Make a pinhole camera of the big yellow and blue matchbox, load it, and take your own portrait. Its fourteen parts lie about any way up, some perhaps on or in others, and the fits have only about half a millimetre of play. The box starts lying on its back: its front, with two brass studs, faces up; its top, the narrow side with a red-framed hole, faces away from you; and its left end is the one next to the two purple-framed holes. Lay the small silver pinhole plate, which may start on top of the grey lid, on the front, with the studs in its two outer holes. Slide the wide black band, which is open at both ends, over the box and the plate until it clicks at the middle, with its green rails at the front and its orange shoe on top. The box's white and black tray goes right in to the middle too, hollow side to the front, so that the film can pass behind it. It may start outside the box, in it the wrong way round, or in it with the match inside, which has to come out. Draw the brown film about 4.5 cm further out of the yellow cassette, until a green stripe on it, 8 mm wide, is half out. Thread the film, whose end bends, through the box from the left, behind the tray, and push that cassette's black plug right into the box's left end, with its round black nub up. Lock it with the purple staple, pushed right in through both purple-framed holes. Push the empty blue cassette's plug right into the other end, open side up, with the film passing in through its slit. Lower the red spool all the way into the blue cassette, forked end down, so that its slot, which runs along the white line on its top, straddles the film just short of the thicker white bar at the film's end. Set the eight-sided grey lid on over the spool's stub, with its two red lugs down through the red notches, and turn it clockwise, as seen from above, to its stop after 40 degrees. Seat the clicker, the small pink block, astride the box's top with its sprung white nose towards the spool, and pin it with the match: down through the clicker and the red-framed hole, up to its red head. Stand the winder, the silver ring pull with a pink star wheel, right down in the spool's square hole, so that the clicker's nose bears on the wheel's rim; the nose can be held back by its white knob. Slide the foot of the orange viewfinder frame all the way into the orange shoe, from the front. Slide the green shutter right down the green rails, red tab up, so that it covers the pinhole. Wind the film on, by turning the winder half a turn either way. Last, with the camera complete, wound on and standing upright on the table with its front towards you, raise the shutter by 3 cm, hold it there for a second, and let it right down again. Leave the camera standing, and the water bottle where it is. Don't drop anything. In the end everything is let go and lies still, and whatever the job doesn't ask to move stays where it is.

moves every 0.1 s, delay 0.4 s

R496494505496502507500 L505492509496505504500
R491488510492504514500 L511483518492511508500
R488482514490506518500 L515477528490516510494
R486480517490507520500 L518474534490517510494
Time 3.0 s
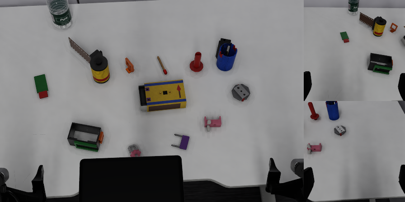C563 R577735330499552585600500502100 L429726324504550586600497497100

R490485513493505515500 L513480527494512506500
R491488514493506514500 L513484530495513505500
R491488516492506514500 L514487534494514505500
R491489515493505513500 L512488533494512505500
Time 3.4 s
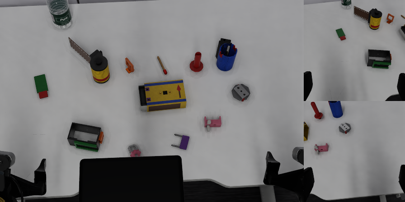C563 R574731333494561579599514497100 L432722330510562578598506483095

R491489517492505513494 L515490536495513505494
R491490520491506513494 L515493539495514505494
R492491519492507512500 L514495535496514504500
R492491522492509512500 L520498535496516503500
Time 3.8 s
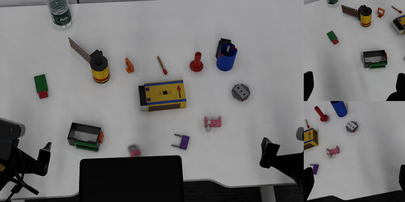C563 R570728337489567574595529488100 L436718340517569570594510468095

R495491526492511512500 L524500535496517503500
R496491524494509510500 L521501531497514502500
R493492525493507510500 L524503530498514501495
R489493527492507512500 L526506532497516501495
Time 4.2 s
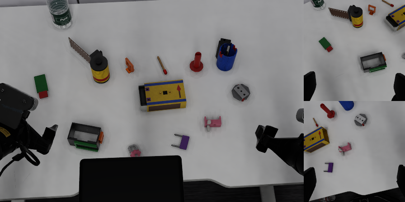C563 R567726342483573566589540479095 L439718350523575562587512453090

R489494526492507512500 L526507531498515501500
R487497526492507512495 L528510530498515501500
R486498527491507512495 L529513530498515501500
R486499527491507511500 L530513530497515501500
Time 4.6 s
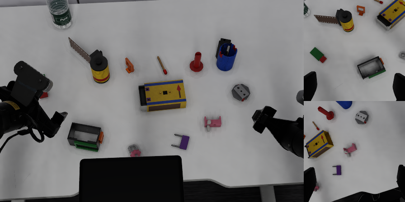C563 R564725349480578559583546467095 L446720360529580553578512439085

R484500527491507511500 L531517529497516500495
R483502527491507511500 L532520528497515500495
R483503527491507511500 L532522527498516500500
R488502520494505508500 L524514520499511499500
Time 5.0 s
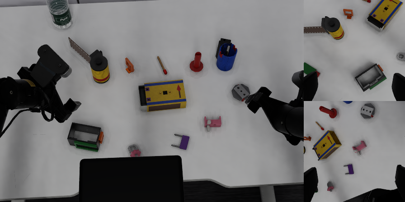C563 R560725356475582552575550457091 L452725369535583544568510427085

R487503521494505507500 L524515518499510499500
R485505523493506507500 L527519518499511499500
R483506526491507509500 L531524520498513499500
R487504521494506507500 L524518515499510499500
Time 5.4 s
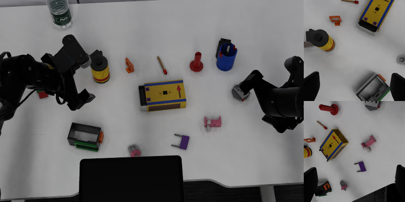C563 R555727363470585543566551445091 L460733377540585533555507417081

R486506520493506507495 L524520513499509499500
R484508522492506507495 L526523514499510499500
R482511525490507508500 L530528515499512499500
R487508519493506506500 L524521511499509499500
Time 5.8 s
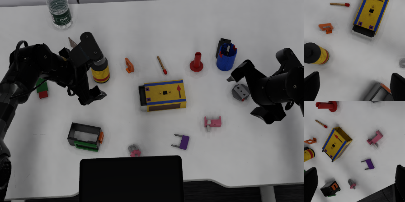C563 R550730369466587536559549436091 L467740382543586526544505410081

R486509518493506506500 L523522509499509499500
R484512520492507506500 L525525509499509498500
R481515523490508507500 L529531510499511498500
R485511518493506505500 L523523507499508499500
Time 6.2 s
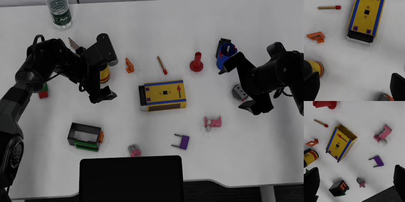C563 R545734375462588528551545426086 L475750387545587517532502405081

R485512518492506505500 L523524506499508499500
R483515519491507505500 L524527505499509498500
R480519521489508506500 L527533505499510498500
R485515515492507505500 L521525503499508498500
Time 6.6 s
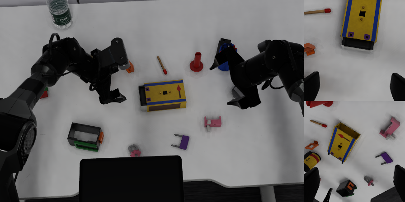C563 R540739380460589520543538418086 L481760389547588510522500402081

R483518515491507505500 L514512502499504499500
R480522517489508505500 L509501502
R479523518489509505500 L507498502
R479527517488510505500 L506499501
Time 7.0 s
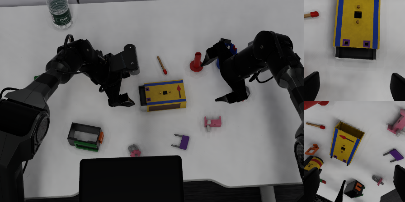C563 R535745385457589513536530412086 L487770390548588504513498401081

R479528516488510505500 L505500500
R479527516488509504500 L504500499
R485517512492506503500 L503500500
R488514509494506502500 L502499500
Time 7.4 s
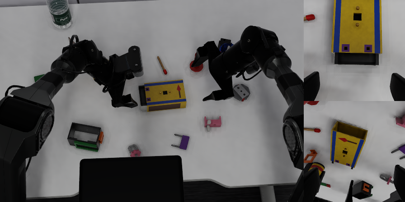C563 R529752388455589506529521407086 L488770391548588504511498401081

R489513507494505502500
R489514507494505502500
R490513506495505502500
R492510506496504502500
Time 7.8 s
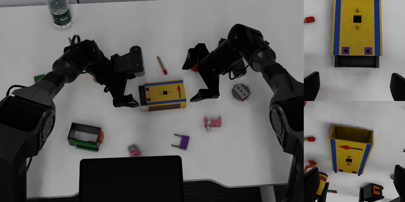C563 R523761392453588499521510403086 L489770391549587504511499401081

R493507505497503502500
R493506506497503501500
R494506505497503501500
R494507505497503501500
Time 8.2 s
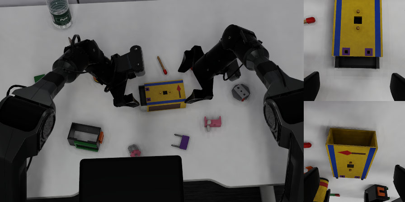C563 R521766392452588495517503401086 L489770391549587504511498401081

R495506504498503501500
R496503504
R497501504
R497500504
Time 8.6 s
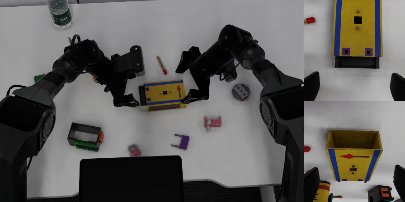C563 R519769393452587493514500401086 L489770391549587504511498401081

R498500504
R498499503
R498499503
R499499503
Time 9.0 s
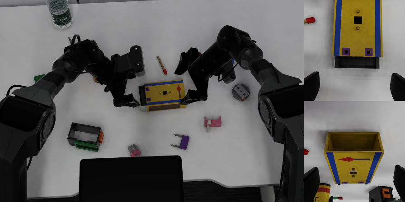C563 R518770393451587492513499401086 L489770391549587504511498401081

R499500502
hold
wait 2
R497507500
R494512500
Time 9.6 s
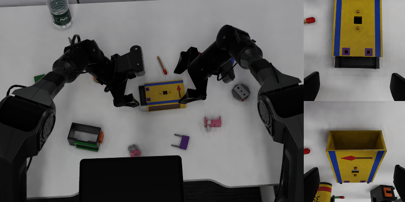C563 R518769394451587493512499401086 L489770391549587504511498401081

R492515499
R493514498
R496511497
R498510497
R498510496
R497510496
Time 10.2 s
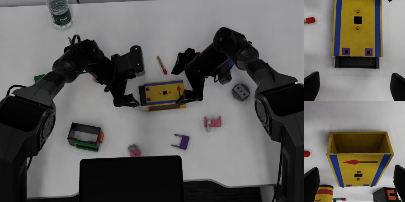C563 R516773395451587494511499401086 L489770391549587504511498401081

R497511496
R497510496
R499508496
R500505496
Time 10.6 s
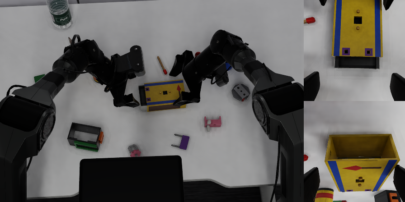C563 R514775395451587494511499401086 L489770391549587504511498401081

R501504496
R501503496
R501503496
R501503496
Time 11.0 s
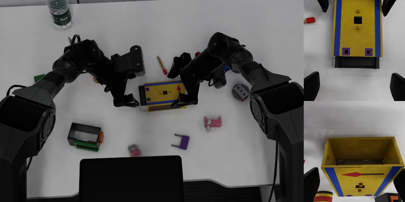C563 R514777394451587494511499401086 L489770391549587504511498401081

R501503497
R500501498
R500500499
hold
R500500500500500500474
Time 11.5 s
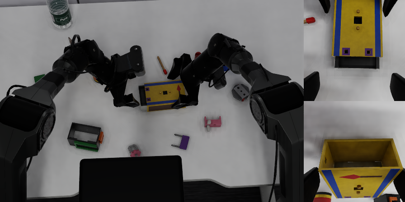C563 R514778394451587493512499401086 L489770391549587504511498401081

R500500501500501500474
R500500500500501500486
R500500500500500500489
R500500501500500500489
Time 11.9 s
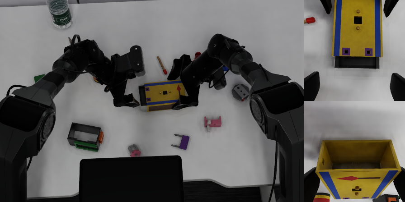C563 R514778393451587493512499401074 L489770391549587504511498401081

R500500500500500500489
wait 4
L504507500500500499500
L508513499
L508514500500501498500
L507516500
L505516501
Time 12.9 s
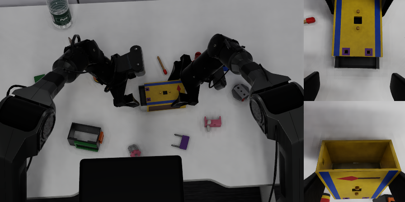C563 R514778393451587493512499401072 L489770391549587504512498401081

L505515501
L504513500
L503513500
L503514501
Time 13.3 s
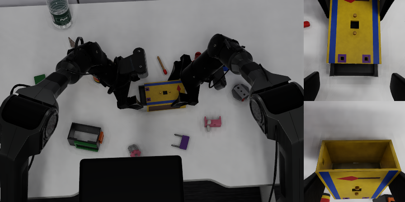C563 R514778393451587493512499401072 L492773391551586502511497401081

L503515501
L502513500
L500509501
L499507501
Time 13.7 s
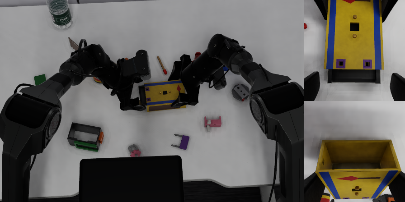C563 R514778393451587493512499401072 L494775391551586503510497401081

L499506501
L499506501
L498506501
L499506500
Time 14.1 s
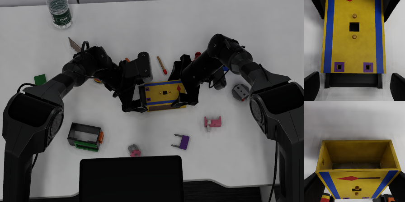C563 R514778393451587493512499401072 L494777391551586502510497401081

L499504500
L499502500
hold
hold
hold
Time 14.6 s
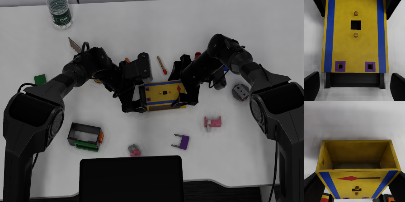C563 R514778393451587493512499401072 L494778391551586503511497401081

L500500500499500499473
L500500500499500499473
L500500500499500500483
L500500501500500500483
L500500501500499500483
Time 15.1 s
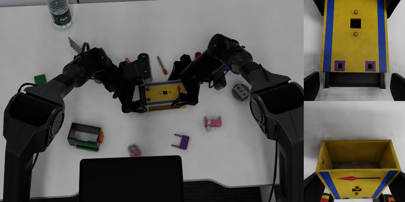C563 R514778393451587493512499401072 L494778391551586503511497401076

L491500500
L482500499
L475501497
L468501497
R504500502 L464501498
R508500503 L460501499
R510500505 L457502500
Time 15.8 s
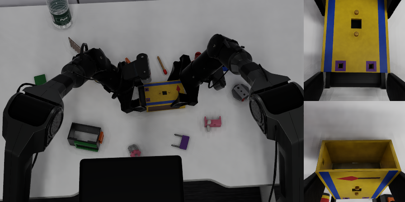C563 R512778393451587493512499401072 L493778390552585503511497401071

R514501506 L452502501
R518501507502501497490 L450499501500500504490
R522502509502501497490 L448495502500500504490
R526503510502500496490 L448487503501500505490
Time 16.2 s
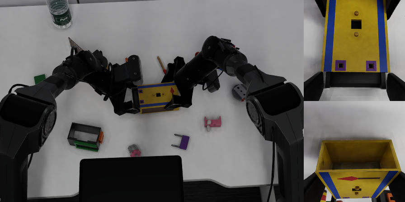C563 R508777391448585492512498401072 L488777389554584503511496401071

R530505512503500495490 L448480503501499506490
R534507512503500493490 L453485503501499506490
R538512512503500492490 L458492503501499506490
R541516511503500491490 L461497504501499506490
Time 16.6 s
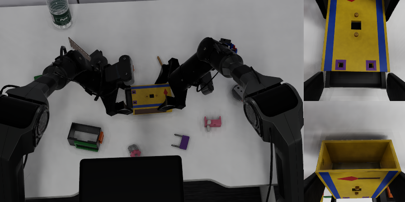C563 R503775390445583491511497401072 L484775387556583502510495401071

R542517512502499491490 L462499504501499506490
R542518512502499491490 L462499504501499506490
R543518511503499491490 L462499504501499506490
R543518511503499490490 L463499504501499506490
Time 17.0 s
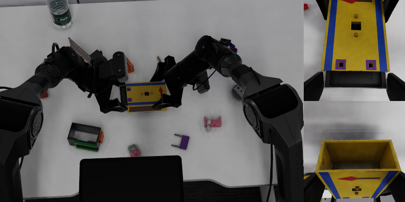C563 R501773389442581491511497401072 L481771387556583502510496401071

R543518511502499490490 L463499504501499506490
R543518511502499491490 L463499504501499506490
R543518511502500491490 L462499504501499506490
R543518511503499490490 L462499504501499506490
R543518511503499490490 L463499504501499506490
R543518512502500491490 L463499504501499506490
R543518512502500490490 L500500500500500500490
R543518511503499490490
R542518511503500490490 L495500501
R537517511503500492490 L489498501
R534515511503500492490 L486497501
R533515511503500492490 L485496501
R533515511503500492490 L485496501
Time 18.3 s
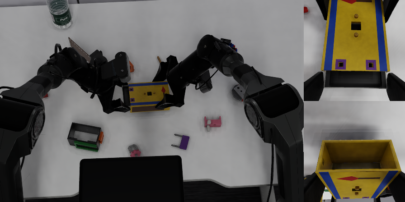C563 R503773390444582490512497401072 L484772387557582502511495401071

R533515512503500492490 L488497502
R533515511503501492490 L491497502
R533515511503501492490 L492497502
R532515511503500492490 L494497502
R531514511503500493490 L495497502
R530514511503500493490 L495496502
R528513510502500493490 L493496501
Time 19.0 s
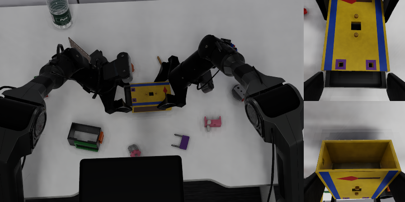C563 R504774390444582490512497401072 L485773387557582502511495401071

R527513509502501493490 L491496500
R526513509502501493490 L490496500
R525513509502501493490 L490496500
R525513509502501493490 L490496500
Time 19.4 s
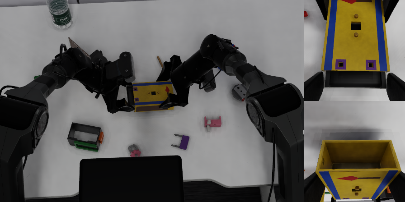C563 R506774390445583491512497401072 L486773388557582503511496401071

R525513509502501493490 L490496500
R525513509502501494490 L490496500
R525513509502501494490 L490496500
R525513509502501493490 L490496500
R525513509502501493490 L490496500
R525513509502501494490 L489496500
R525513509502501494490 L489496500
R525513509502501493490 L490496500
R525513509502501493490 L495498501501501503490
R525513509502501494490 L500499502501501504490
R525513509502501494490 L505501503501502505490
R520511507502501495490 L507502504501502505490
R516510506501501495490 L506502503501502505490
R510507505501501497490 L504502502501502505490
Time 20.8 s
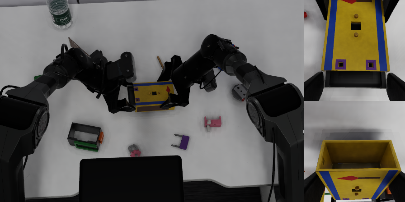C563 R507774391445583491513497401072 L487773388557582503511496401071

R505504503 L502501502502502504490
R502501502 L498499501502502503490
L499499501501502503490
L501500500501502504490
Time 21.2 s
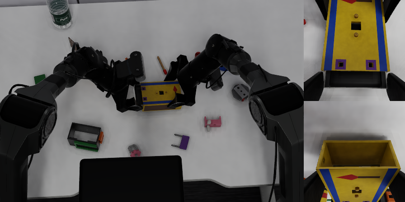C563 R511777392449585492513498401072 L492775390554584503512496401071

R498500500 L503501500501503504490
R497500498 L503502500501502504490
R496500498 L502502499500502503490
R496500497 L500502499500502503490
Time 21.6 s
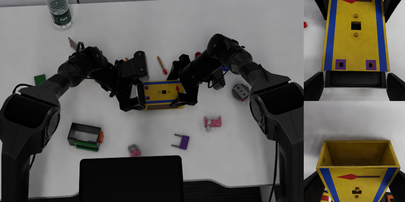C563 R513777393450586493513500401072 L493775391553585504512497401071

R496500497 L500502499501502502490
R496500497 L500502498
R496500497 L500502498
R496500497 L500502498
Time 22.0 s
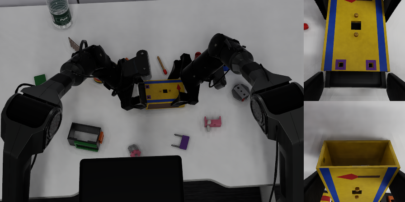C563 R514777394450586494512500401072 L494775391551586504511498401071

R497500498 L500502498
R497500498 L500502498
R497500498 L500501498
R497500498 L500501498
R497500498 L500501498
R497500498 L500501498
R497500498 L500501498
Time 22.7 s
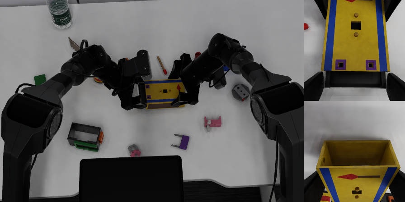C563 R514777394450586494512500401072 L494775391551586504511498401071

R497500498 L500501498
R497500498 L500504498
R497500498 L500507498
R497500498 L499509498
R497500498 L499512498
R497500498 L499512498500501501514
R497500498 L499511498500501501508
R498500498 L499510498
R498500498 L499502502
R498500498 L499499502498498498500
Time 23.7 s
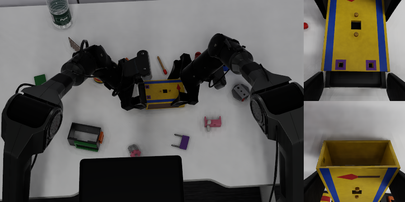C563 R513777394450586494512500401072 L494776391550586504511499401074

R498500498 L499498502498497498500
R498500498 L499498502498498499500
R499500498 L496499501498498499500
L494499501
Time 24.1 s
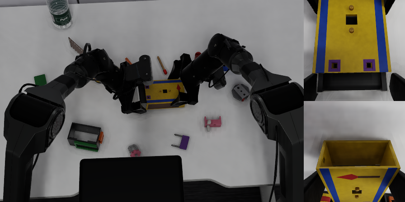C563 R513777394450587494512500401072 L494779391549587504508500400079

L496498501
L496498500
L497498500
L498498500
L498498500
